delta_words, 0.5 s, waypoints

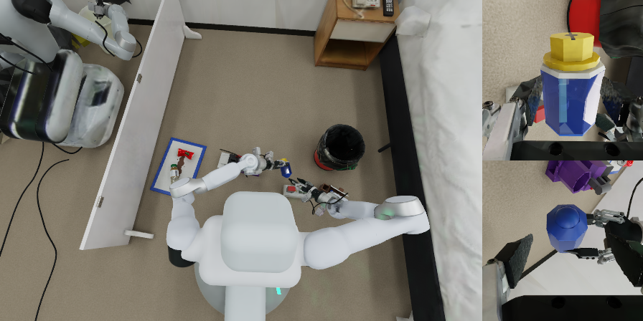R 309 1258 320, -59 48 65, -74 -65 -20, 79. L 264 1279 404, 76 63 15, 63 -77 4, 58. Camera 1491, 0 95 32, 100 0 0

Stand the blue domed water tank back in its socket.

R left 4 down 4 away 7 tipright 1 open 1 L left 3 down 5 near 2 tipnear 1 close 41
